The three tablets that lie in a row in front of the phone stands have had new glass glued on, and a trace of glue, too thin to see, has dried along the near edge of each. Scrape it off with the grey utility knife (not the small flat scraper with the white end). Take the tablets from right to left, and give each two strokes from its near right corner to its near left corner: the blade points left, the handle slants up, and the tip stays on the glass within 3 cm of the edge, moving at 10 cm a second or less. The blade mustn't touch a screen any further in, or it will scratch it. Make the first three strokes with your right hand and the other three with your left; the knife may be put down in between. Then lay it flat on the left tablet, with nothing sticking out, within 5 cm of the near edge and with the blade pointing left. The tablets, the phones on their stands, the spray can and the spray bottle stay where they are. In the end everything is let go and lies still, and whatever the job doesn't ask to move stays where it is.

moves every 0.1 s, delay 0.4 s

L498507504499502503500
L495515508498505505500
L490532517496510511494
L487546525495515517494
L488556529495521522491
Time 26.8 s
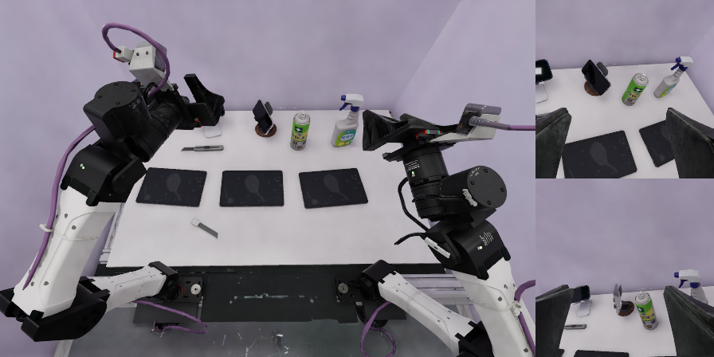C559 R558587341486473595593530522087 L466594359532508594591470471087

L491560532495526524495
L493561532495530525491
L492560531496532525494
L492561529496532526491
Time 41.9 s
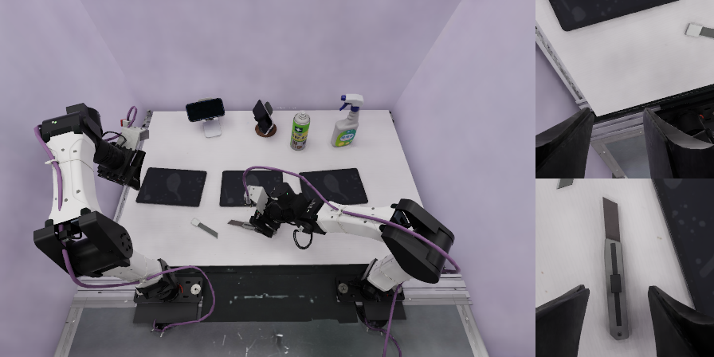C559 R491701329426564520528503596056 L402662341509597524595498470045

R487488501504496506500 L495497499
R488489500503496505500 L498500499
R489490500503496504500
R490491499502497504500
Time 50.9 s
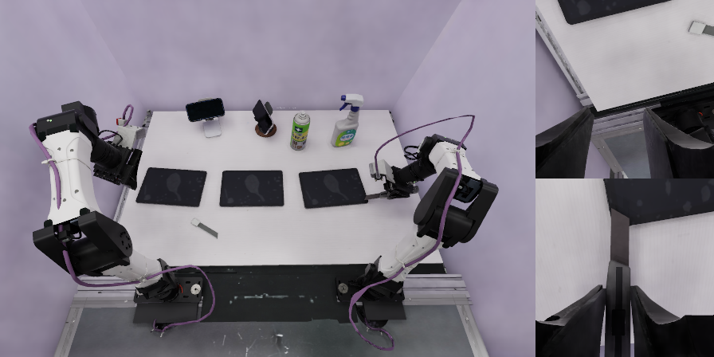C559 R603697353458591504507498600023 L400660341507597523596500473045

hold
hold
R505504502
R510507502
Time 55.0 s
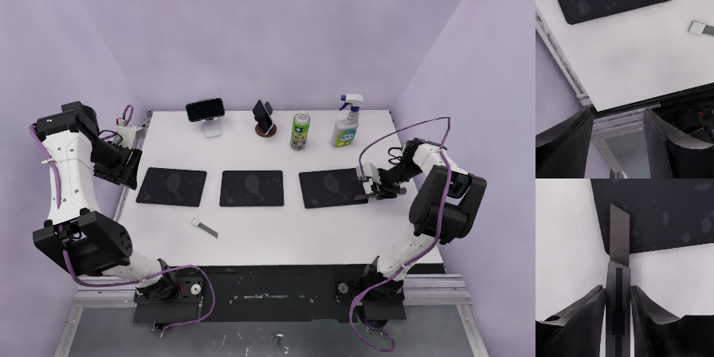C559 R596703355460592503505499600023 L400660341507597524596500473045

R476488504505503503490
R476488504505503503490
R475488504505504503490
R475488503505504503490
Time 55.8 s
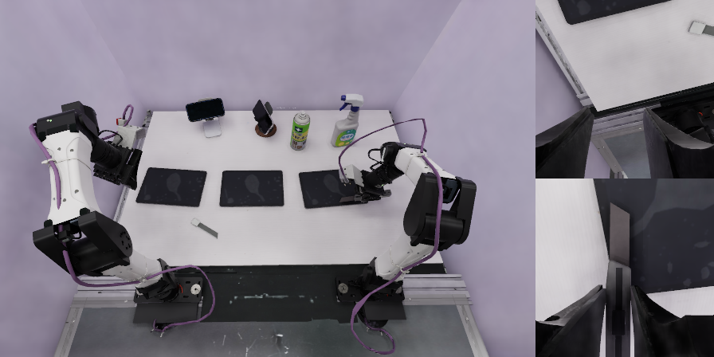C559 R582703353461592502505500600023 L400660341507597524596500473045

R476489504505503503490
R477489504505503503490
R477489504505503503490
R477490505505504503490
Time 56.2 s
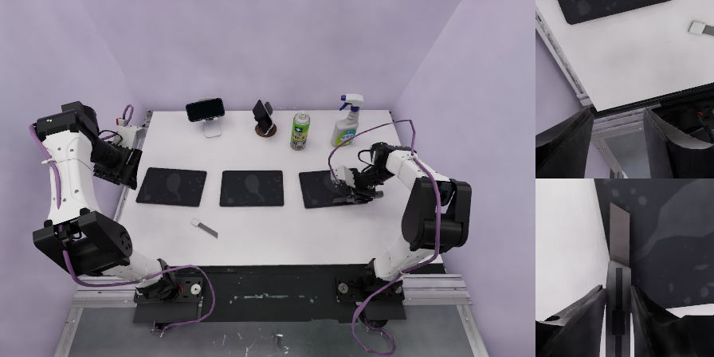C559 R575704352462592502505499600023 L400660341507597524596500473045

R477490505505504503490
R478490505505504503490
R478490505505503503490
R479490505505503503490
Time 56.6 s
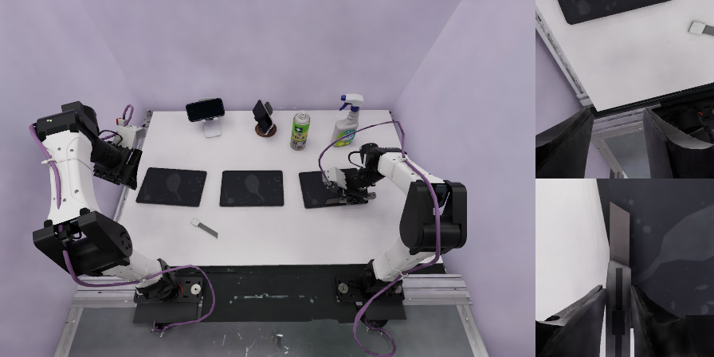C559 R569704351462592502505500600023 L400660341507597524596500473045

R478490506505503503490
R478490506505503503490
R477490506505503502490
R477490506505503502490
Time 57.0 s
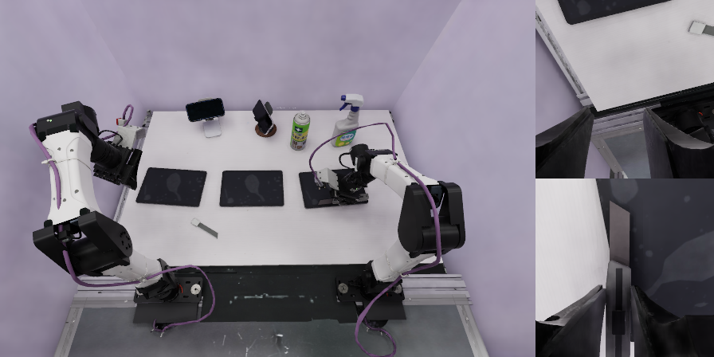C559 R563704350462592502505500600023 L400660341507597524596500473045

R484477508505504502490
R492464511505504502490
R513464514505504501490
R529466516505502499490
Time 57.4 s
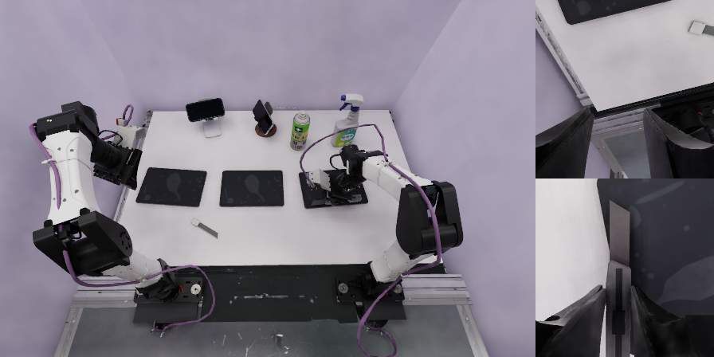C559 R556705350461592502504500600023 L400660341507597524596500473045

R537475511504501498490
R546482507503499497490
R547484507504497496490
R542484508504496496490
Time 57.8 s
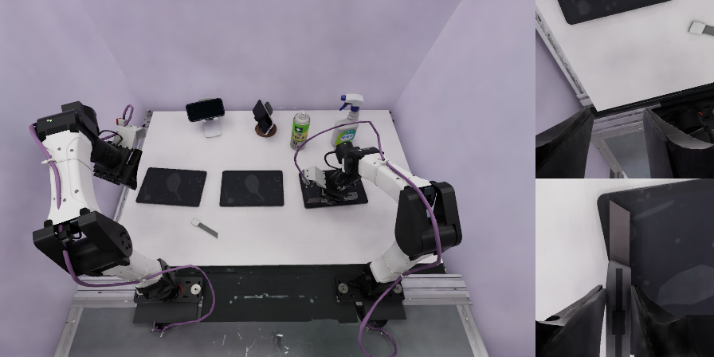C559 R554701351461592503505499600023 L400660341507597524596500473046

R545485509504495495490
R546487509503495495490
R544489508502495495490
R547492507502495494490
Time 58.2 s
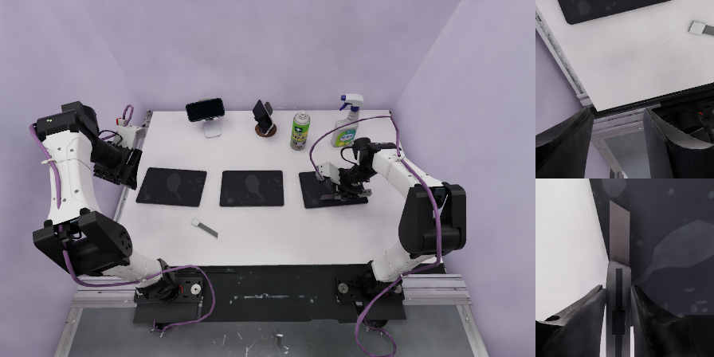C559 R566698353464593504508499600023 L400660341507597524596500473046

R547492506502494494490
R544492506502495495490
R547493506501495494490
R549495506501495494490
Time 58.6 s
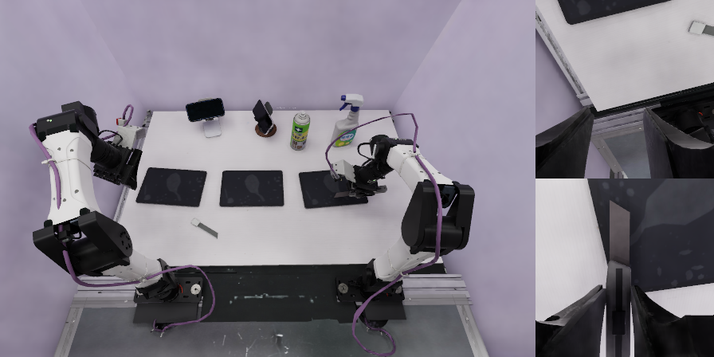C559 R578697355468595504505498600023 L400660341507597524596500473046

R545495505501495494490
R544496505501496495490
R540496504501496495490
R535495504502496496490
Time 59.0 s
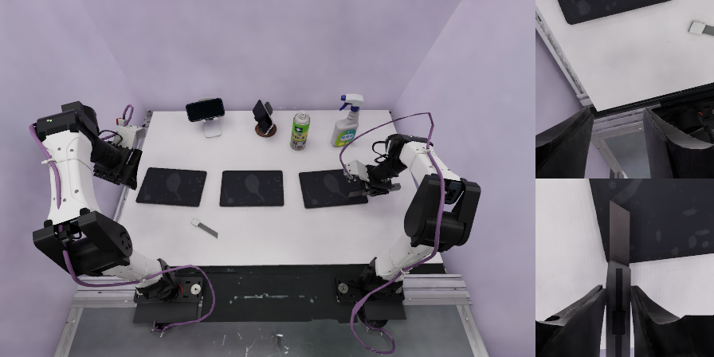C559 R591698356472596503502498600023 L400660341507597524596500473046

R521498502502497497490
R508500501502497498490
R501499502502498498490
R501501501
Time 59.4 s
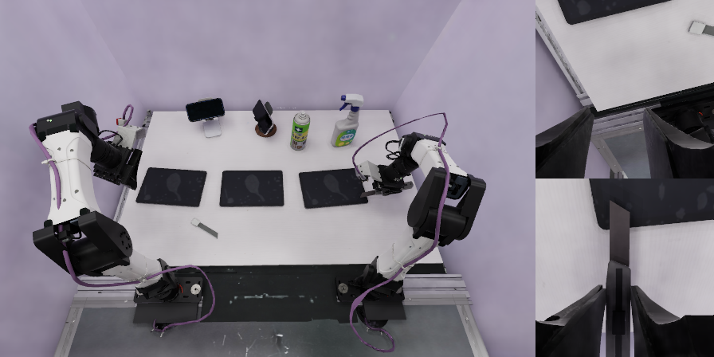C559 R602699357476597502500498600023 L400660341507597524596500473046

R501501502
R501500503
R501500503
R501500503
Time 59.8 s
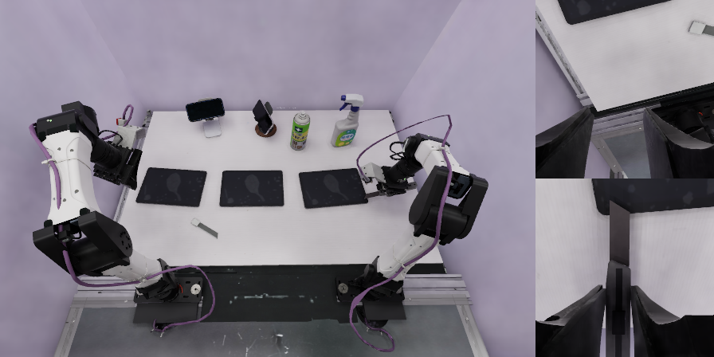C559 R605701357477597501498498600023 L400660341507597524596500473046

R500501502
R500500500500500500490
hold
hold
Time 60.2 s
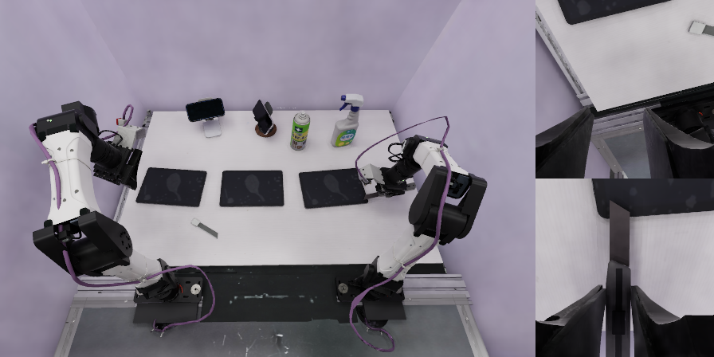C559 R605702357478597501498498600023 L400660341507597524596500473046

hold
R494501501
R489502501
R482499501
R475496501
R469496502501501503490
R466496502501501504490
R472493502502503503490
R477492502503504503490
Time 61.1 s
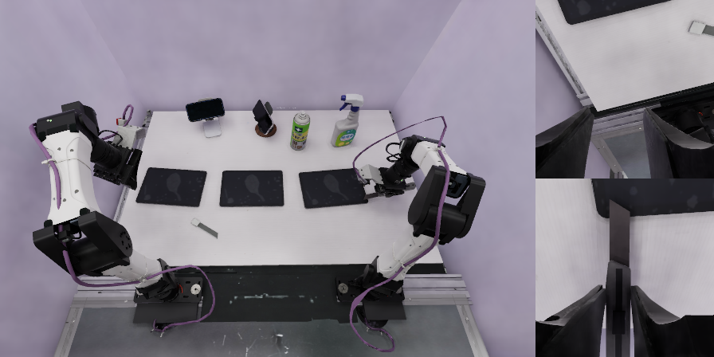C559 R604702357481598501497499600023 L400660341507597524596500473046

R476491501504504503490
R475491500504504503490
R474491500504503503490
R474491501504503503490
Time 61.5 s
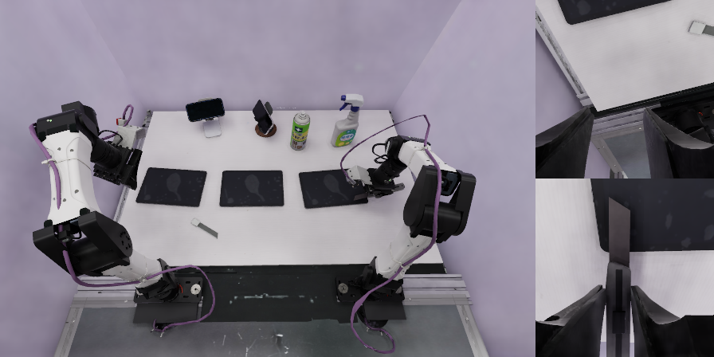C559 R596704357480598497494502600023 L400660341507597524596500473046

R475491501504504502490
R476490501504504502490
R475490501504504502490
R476491501504504503490
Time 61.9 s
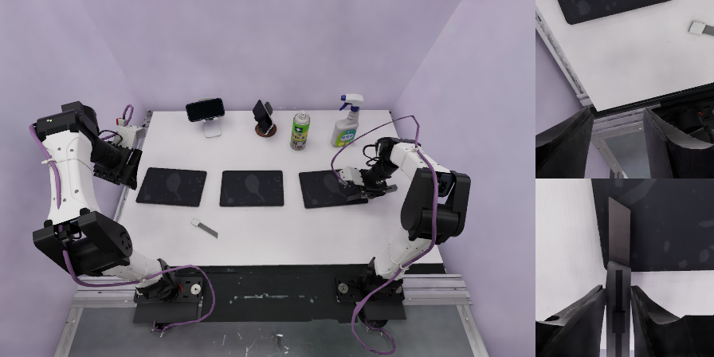C559 R589704356480598497494502600023 L400660341507597524596500473046

R477491501505504503490
R476491501504504503490
R475491501504503503490
R475491502504503503490
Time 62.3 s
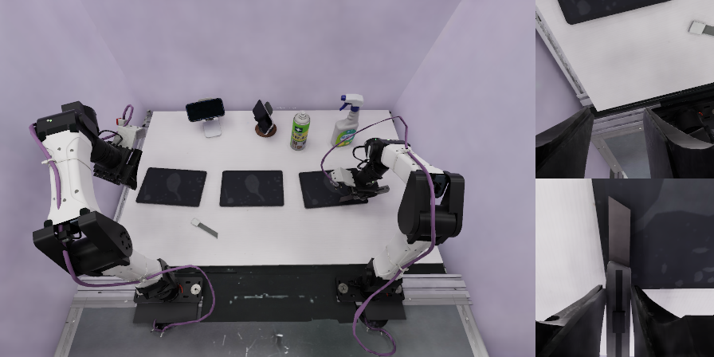C559 R582704355481598497494502600023 L400660341507597524596500473046

R477491502504504503490
R477491501504504503490
R476491501504504503490
R475491501504503503490
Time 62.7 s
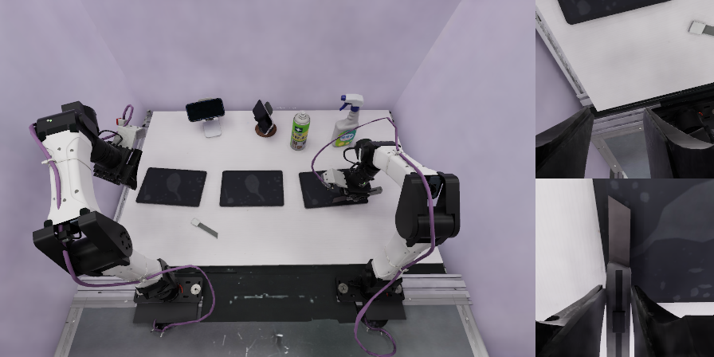C559 R576704354481598497494502600023 L400660341507597524596500473046

R476491502504503504490
R476491502504504504490
R477492502504504504490
R477492502504504503490
